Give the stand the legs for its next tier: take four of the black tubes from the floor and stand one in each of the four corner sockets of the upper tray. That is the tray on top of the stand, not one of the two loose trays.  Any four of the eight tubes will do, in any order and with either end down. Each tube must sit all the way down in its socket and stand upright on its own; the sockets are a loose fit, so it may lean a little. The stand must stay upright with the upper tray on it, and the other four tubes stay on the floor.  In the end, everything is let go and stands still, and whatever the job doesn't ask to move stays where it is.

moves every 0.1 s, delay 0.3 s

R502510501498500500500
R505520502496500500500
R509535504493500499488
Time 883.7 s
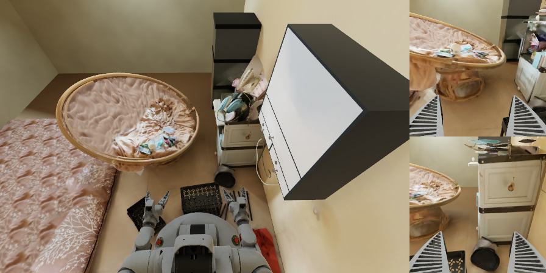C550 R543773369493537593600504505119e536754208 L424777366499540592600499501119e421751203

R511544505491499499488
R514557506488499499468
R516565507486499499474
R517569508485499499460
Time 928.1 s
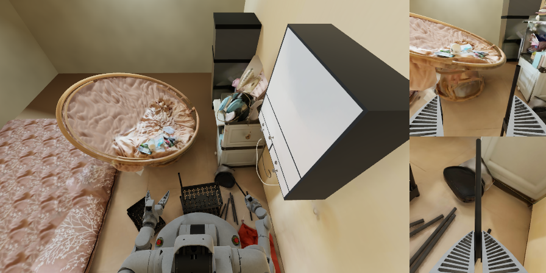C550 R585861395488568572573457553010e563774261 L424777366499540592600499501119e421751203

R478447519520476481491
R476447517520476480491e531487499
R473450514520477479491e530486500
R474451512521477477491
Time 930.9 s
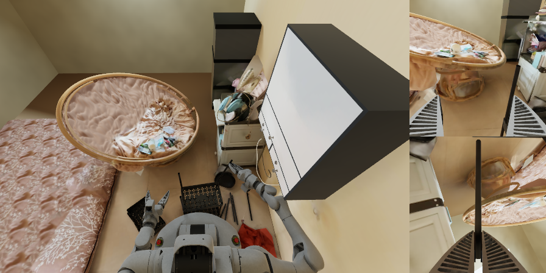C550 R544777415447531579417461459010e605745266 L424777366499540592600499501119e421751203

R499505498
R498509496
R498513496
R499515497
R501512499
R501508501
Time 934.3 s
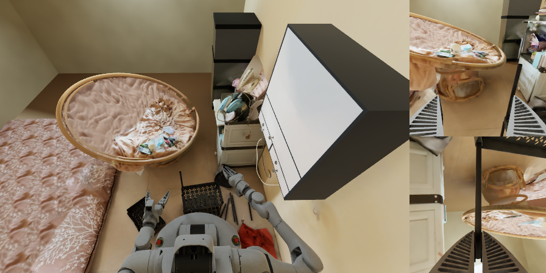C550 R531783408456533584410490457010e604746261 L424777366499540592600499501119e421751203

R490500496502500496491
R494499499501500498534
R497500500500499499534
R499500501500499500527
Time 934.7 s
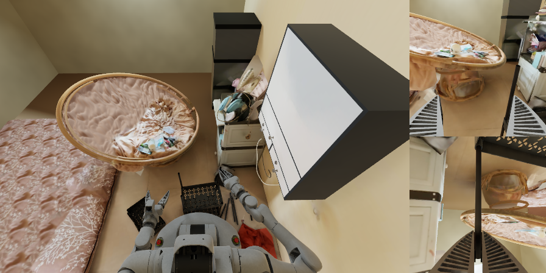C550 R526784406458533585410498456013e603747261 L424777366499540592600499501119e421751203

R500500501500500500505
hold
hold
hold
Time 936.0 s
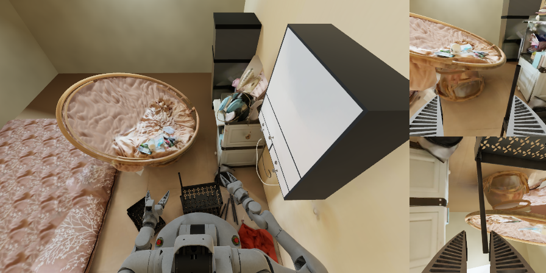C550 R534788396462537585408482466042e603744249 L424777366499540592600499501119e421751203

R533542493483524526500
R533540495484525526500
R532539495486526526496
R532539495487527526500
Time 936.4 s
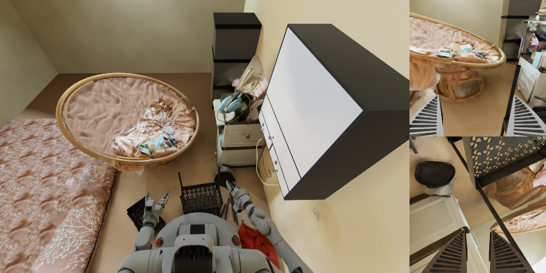C550 R549808391474549583419442509042e594752240 L424777366499540592600499501119e421751203

R532539493487527526494
R532540492486527525500
R533540490487528524494
R535537491488529524495
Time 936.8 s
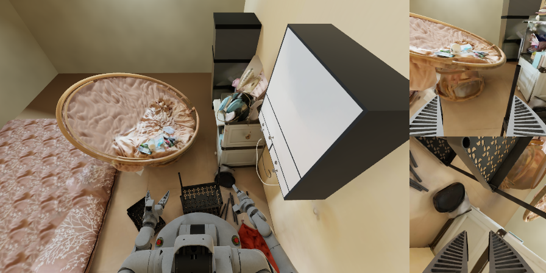C550 R558822388483557580449425543037e584760237 L424777366499540592600499501119e421751203

R535539489488530523494
R534540489488530523500
R532541488488531522500e474514514
R532541487488531521500
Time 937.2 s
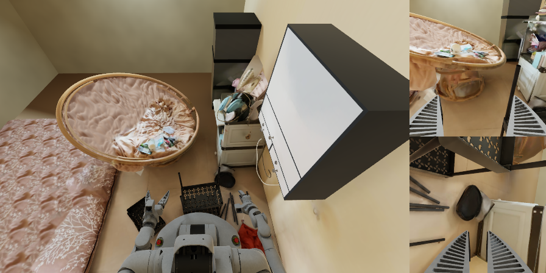C550 R569839383492568572495427568029e572767238 L424777366499540592600499501119e421751203

R530542486489532521500
R530542487489533521500
R528542486489533520500
R527540486490534520500
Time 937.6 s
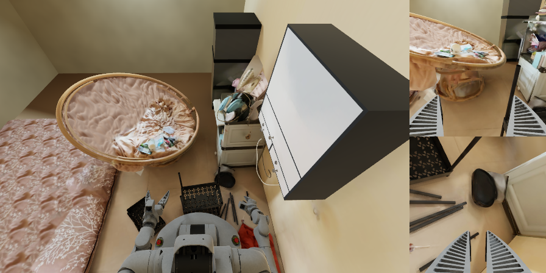C550 R582858377499580560551449569028e560773246 L424777366499540592600499501119e421751203

R524540485490535520500
R522540484490535519500
R520543485490534518500
R518547486490533517500
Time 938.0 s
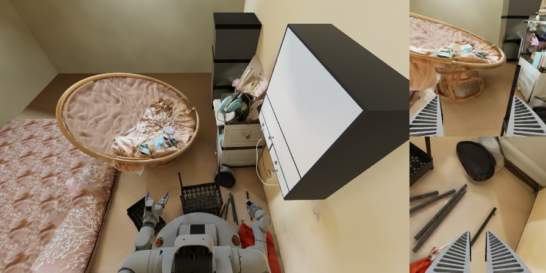C550 R592872372501587549584473547028e553776258 L424777366499540592600499501119e421751203

R513546491493525512500
R507544495495518508500
R503537498497510505500
R501529502499505503500
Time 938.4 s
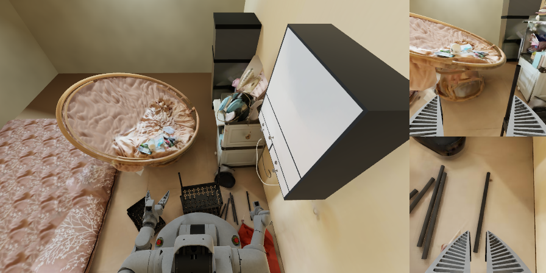C550 R600890366501593536600496509028e549775276 L424777366499540592600499501119e421751203

R504518503
R503511502
R503505502
R503501501
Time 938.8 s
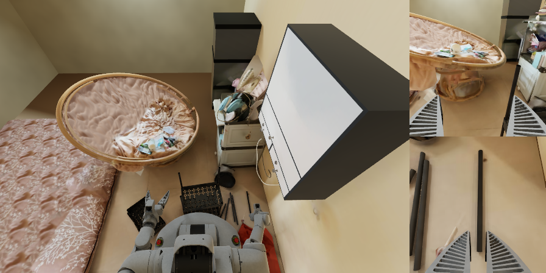C550 R600903365499595533600501500028e551773287 L424777366499540592600499501119e421751203

R503499501
R503499500
R503499500
R503499500
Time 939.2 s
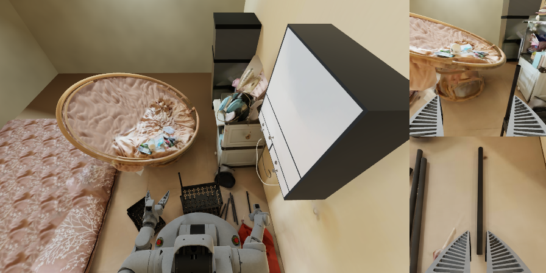C550 R600905365499594533600500500028e552772290 L424777366499540592600499501119e421751203

R502500500
hold
hold
hold
hold
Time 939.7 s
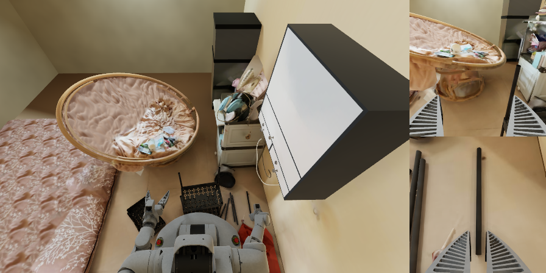C550 R600904365500594533600501499028e552772290 L424777366499540592600499501119e421751203

R500504500
R501507500
R501510500
R501512501
R500510501
R500507502
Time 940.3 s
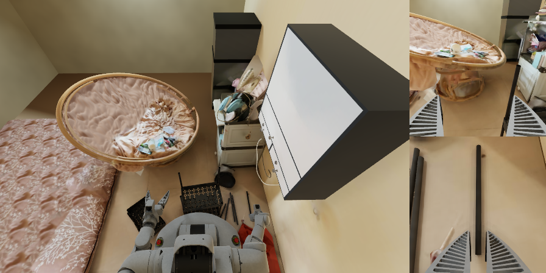C550 R601907365500594533600501499028e554771293 L424777366499540592600499501119e421751203

R501504502
R501502501
R500500501500500500473
R500499500500500500473
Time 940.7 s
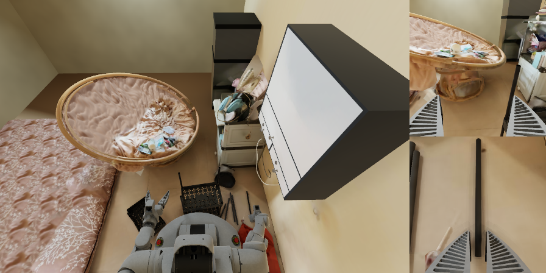C550 R601911365500594533600501499028e556769297 L424777366499540592600499501119e421751203

R500499500500501500490
R499501497499501500490
R498502495499500501490
R499501498
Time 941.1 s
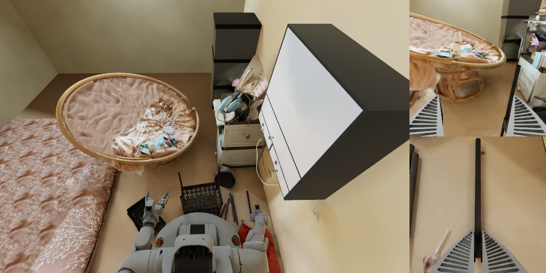C550 R601910367500594534600500499011e557768298 L424777366499540592600499501119e421751203

hold
hold
R500499502
hold
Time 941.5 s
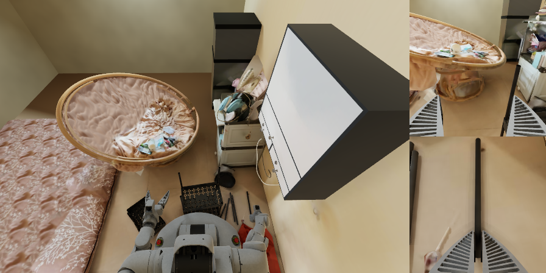C550 R601911365500594533600501499011e556769297 L424777366499540592600499501119e421751203

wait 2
R500493501
R500487501
R498477496500498498490
R497468494500496497490
R495454496504489494490
R494444498507484490490
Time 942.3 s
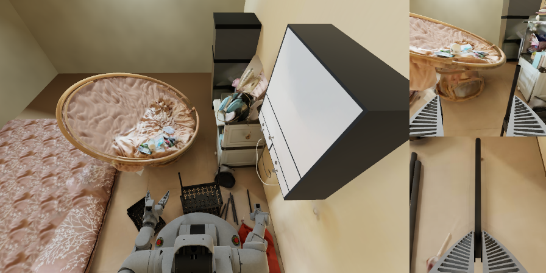C550 R602904368500594535600500500011e553771290 L424777366499540592600499501119e421751203

R493443499509479486490
R492446499510476484490
R491446502511474481490
R492445504511474480490e516493440
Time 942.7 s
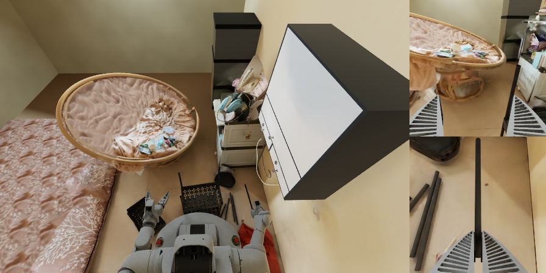C550 R599882371503589545597487519011e549776269 L424777366499540592600499501119e421751203

R490444504511475480490e521489444
R492443504511476479490
R488443504511476479490
R485442504511477479490
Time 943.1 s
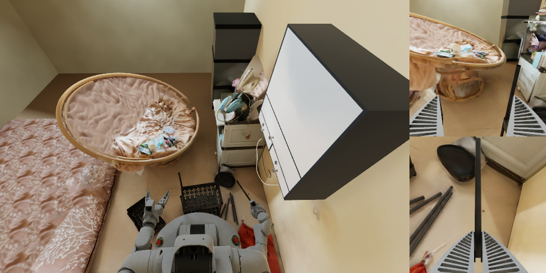C550 R595858374506579562578458546011e553774248 L424777366499540592600499501119e421751203

R482443504510477478490
R481444504510477478490
R478446504511476477490
R477448503511476476490
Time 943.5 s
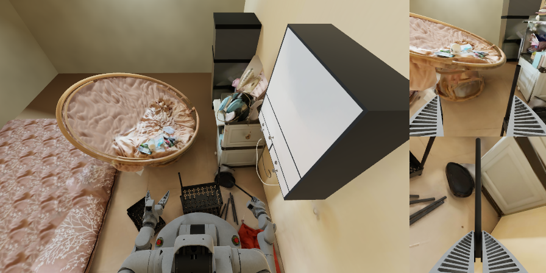C550 R590835378505565576544431557011e562768232 L424777366499540592600499501119e421751203

R473452501511476475490
R471453500511476474490e534471482
R469456497510476473490e534469485
R469456496510476472490
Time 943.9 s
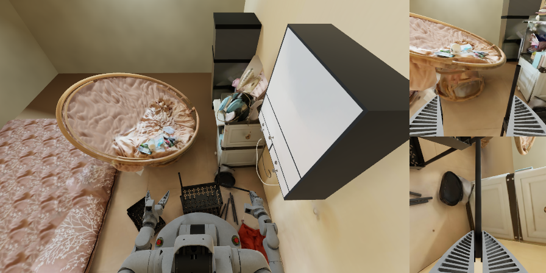C550 R581813380498551586500414551011e572759223 L424777366499540592600499501119e421751203

R467458492510476472490
R467459490510476472490
R467461486510476472490
R467461484510476472490
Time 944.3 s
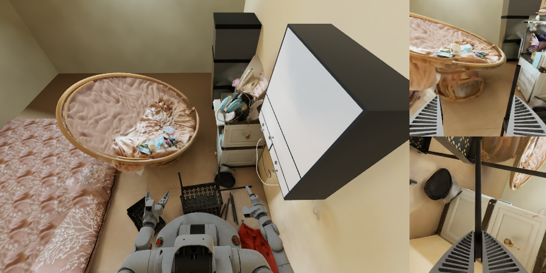C550 R570794379486539591453417529011e584748218 L424777366499540592600499501119e421751203

R470470484509479475490
R473477485509482478490
R480486487507486483490
R484492489506489487490
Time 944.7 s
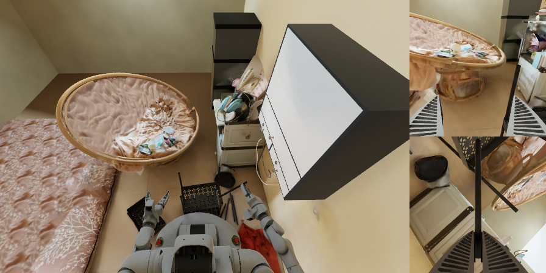C550 R559777375471533590420440496011e591738215 L424777366499540592600499501119e421751203

R489501492504493491490
R494505495504495494490
R496506497502497497490
R500506499
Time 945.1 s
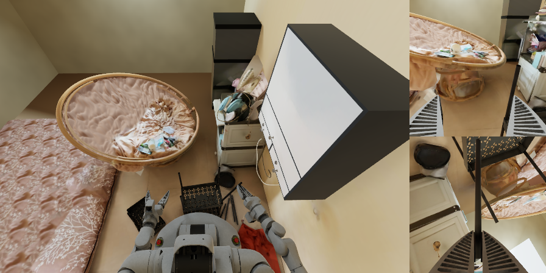C550 R553774371464532588412458479011e594733214 L424777366499540592600499501119e421751203

R499503500
hold
hold
hold
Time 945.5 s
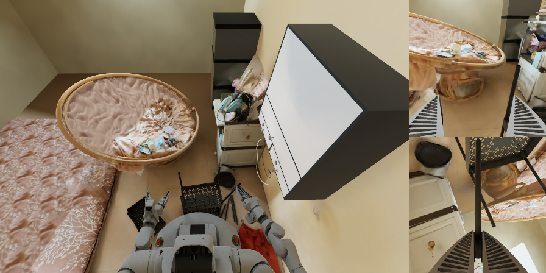C550 R552776370462532587411461476011e594732213 L424777366499540592600499501119e421751203

hold
hold
hold
hold
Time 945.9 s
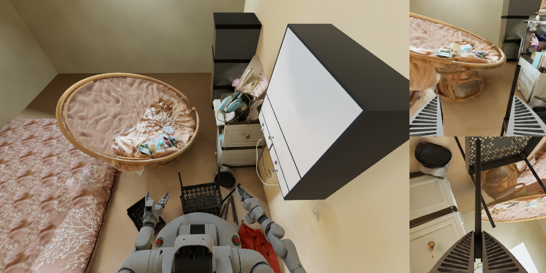C550 R552776370462531587411461475011e593732213 L424777366499540592600499501119e421751203

R499506500
R497511500
R498512501
R500511501
R501508501
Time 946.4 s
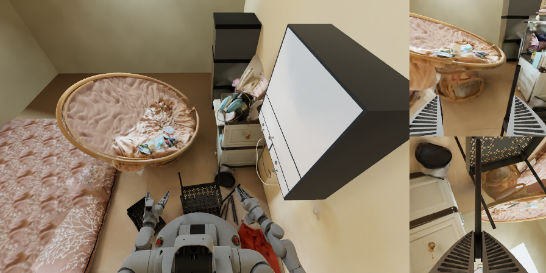C550 R551780370462532587411461476011e593733213 L424777366499540592600499501119e421751203

R501506502
R500504502
R500503501
R498502500501500499490
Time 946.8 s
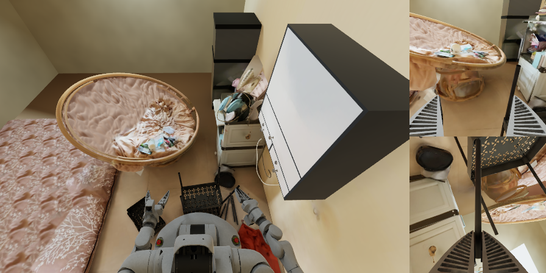C550 R552783370462532587411461476011e593734214 L424777366499540592600499501119e421751203

R497501500
R495500499501500497490
R493498499501500496490
R492498498501500496490
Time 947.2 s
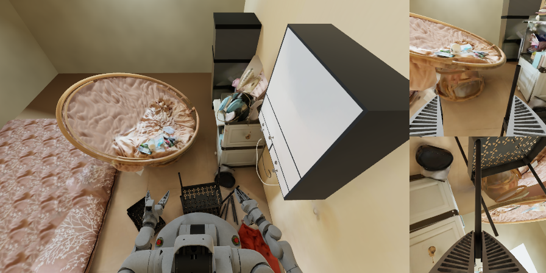C550 R551784370463531587411462475011e592735214 L424777366499540592600499501119e421751203

R492499497501500496490
R490499497502500495490
R488499496502500494490
R493500497500500496490
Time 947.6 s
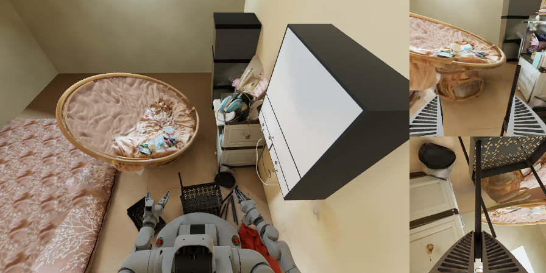C550 R548784370464531588409468475011e592735213 L424777366499540592600499501119e421751203

R497501498
R499502499
hold
hold
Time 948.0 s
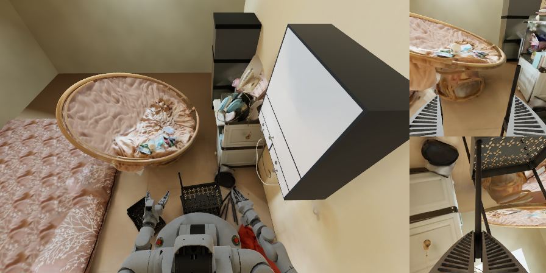C550 R546783369466532589407473474011e592734213 L424777366499540592600499501119e421751203

hold
hold
hold
hold
R490500497501500495490
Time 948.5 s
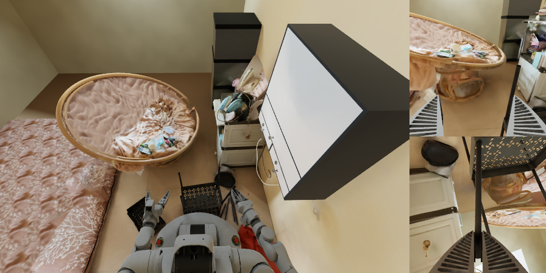C550 R546783369466532589407473474011e592734213 L424777366499540592600499501119e421751203

R480499495503500490490
R475499494503500489490
R476501494503500490490
R479502495502499491490
R481502497502499493490
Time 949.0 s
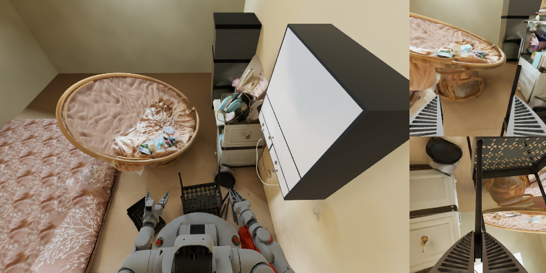C550 R539783367471533590404487474011e592734213 L424777366499540592600499501119e421751203

R485500498502499494490
R488500499502499496490
R492500500501500498533
R496500501501500499533
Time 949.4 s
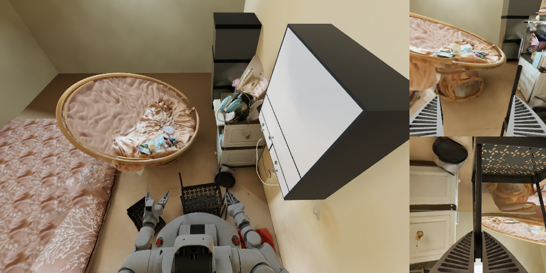C550 R534784366474534590404496474011e593735214 L424777366499540592600499501119e421751203

R498499501501500500526
R498497501501500500505
R499497502
R499496502
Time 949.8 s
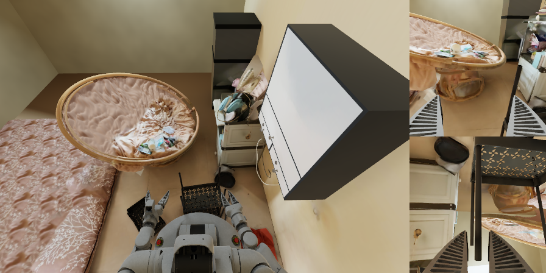C550 R532785365475534591404499473041e593736215 L424777366499540592600499501119e421751203

R498497501
R499498500
R499498500
hold
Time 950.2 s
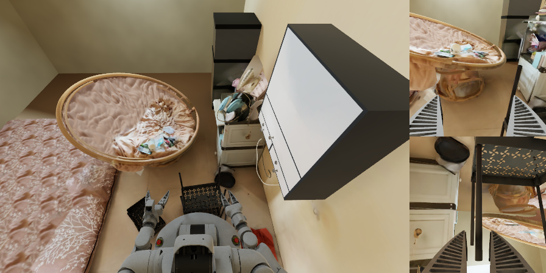C550 R532784366475533591404499473042e593735214 L424777366499540592600499501119e421751203

hold
R501499495500500501511
R503500490500500500511
R506501483500500500525
R507501477500500500520
R509502469499500500538
R511503464499500500529
R510504467499501500531
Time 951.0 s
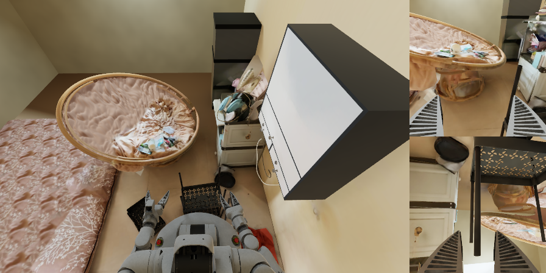C550 R533783360474532591404499473068e592729209 L424777366499540592600499501119e421751203

R510506472498501500519
R507505481498500500517
R506504487499500500509
R504502493500501500505
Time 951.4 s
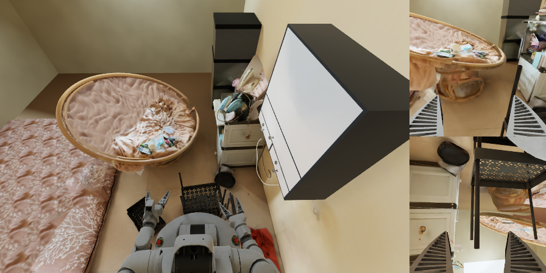C550 R536783349474532591404498473111e589718201 L424777366499540592600499501119e421751203

R504502497
R502503498
R502503498
R502503498
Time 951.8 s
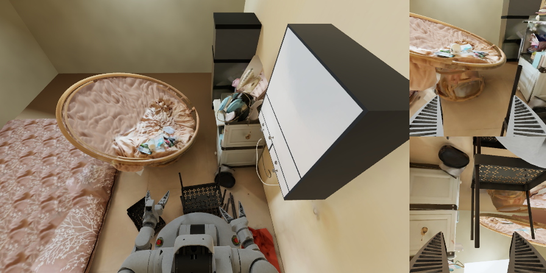C550 R537783346474532591404498473118e588714199 L424777366499540592600499501119e421751203

R502503498
R501502499
hold
hold
hold
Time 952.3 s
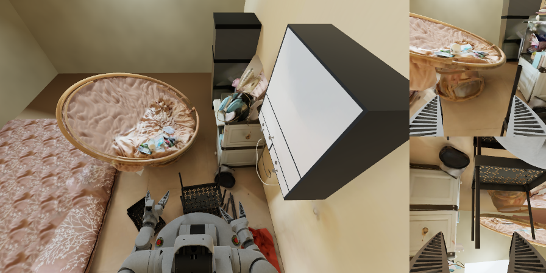C550 R537784345474532591404498473118e588714199 L424777366499540592600499501119e421751203

hold
hold
hold
hold
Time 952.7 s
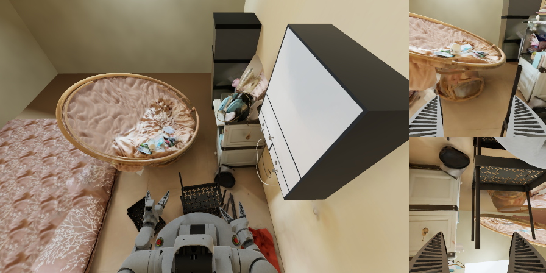C550 R538784345474532591404498474118e587714199 L424777366499540592600499501119e421751203

hold
hold
hold
hold
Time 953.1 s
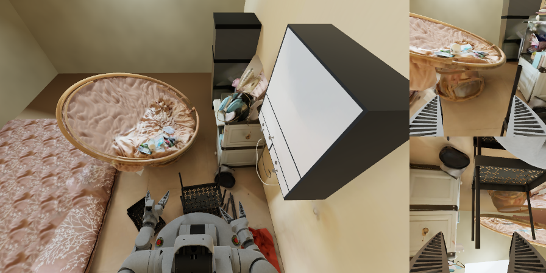C550 R538784345474532591404498474118e587714199 L424777366499540592600499501119e421751203

hold
hold
hold
hold
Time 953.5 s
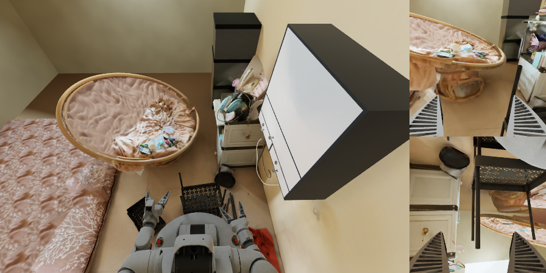C550 R538784345474532591404498474118e587714199 L424777366499540592600499501119e421751203

done
